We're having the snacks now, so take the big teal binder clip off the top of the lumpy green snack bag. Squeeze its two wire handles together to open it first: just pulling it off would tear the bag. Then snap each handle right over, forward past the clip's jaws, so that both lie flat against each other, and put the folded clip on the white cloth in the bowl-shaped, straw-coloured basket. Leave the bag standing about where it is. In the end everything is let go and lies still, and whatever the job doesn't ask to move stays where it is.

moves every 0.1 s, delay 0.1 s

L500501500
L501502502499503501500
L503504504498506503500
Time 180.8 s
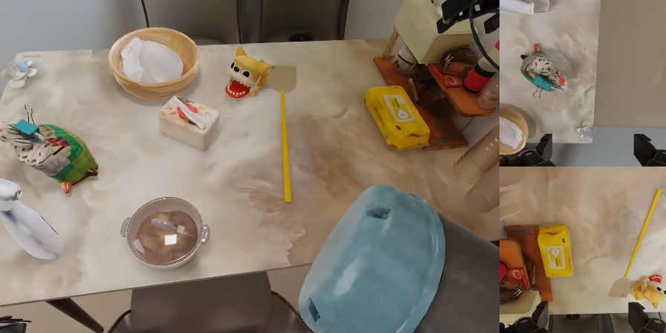C554 R601590394493589545401499487088 L363589357494588546401501484087

L505508507497511505500
L508511510496515507500
L510514513494520508500
L513518515493524510500
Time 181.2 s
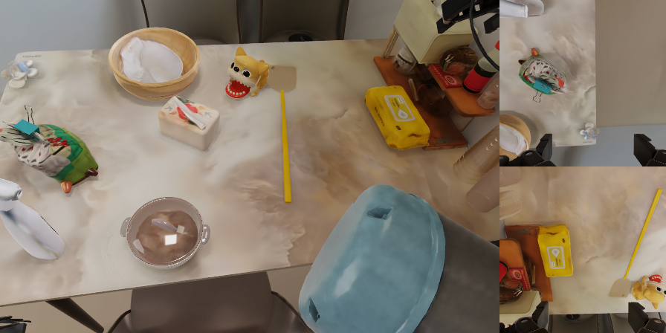C554 R601590394493589545401499487088 L364591359494589545400498492087

L515521517492529511500
L517524519491533512500
L518526520491536513500
L520529521490539514500
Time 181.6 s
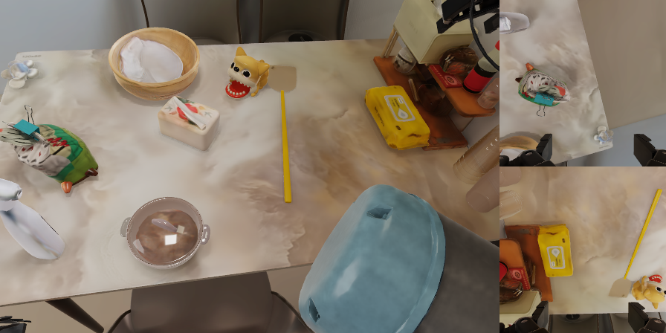C554 R601590394493589545401499487088 L368596363496592539402488518087

L521531522490542514500
L523533522489545514500
L524535522489547513500
L525537521488548513500
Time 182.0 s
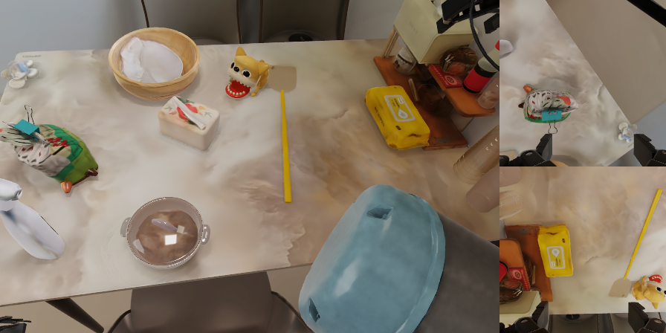C554 R601590394493589545401499487088 L372603367497594533414481548087

L525538521488549512500
L525538520488550512500
L526539519489551511500
L526539517489551510500
